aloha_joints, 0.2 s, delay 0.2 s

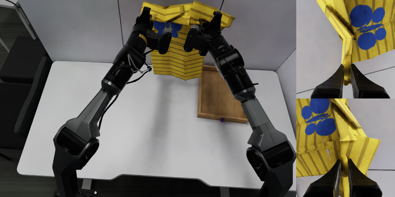R joints 28 111 -121 -25 31 -54, 547 -91 433, 94 23 -25, 28 -14 95, 12. L joints -31 109 -121 41 34 59, 540 90 448, 97 -14 -21, -19 17 -97, 12. Camera -50 50 960, 49 3 -87, 7 -100 0
[-0.535, 1.902, -2.105, 0.707, 0.591, 1.033, 0.12, 0.496, 1.945, -2.105, -0.444, 0.534, -0.944, 0.12]

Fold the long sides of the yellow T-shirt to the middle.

[-0.535, 1.897, -2.105, 0.710, 0.589, 1.031, 0.00, 0.495, 1.944, -2.112, -0.436, 0.530, -0.951, 0.00]
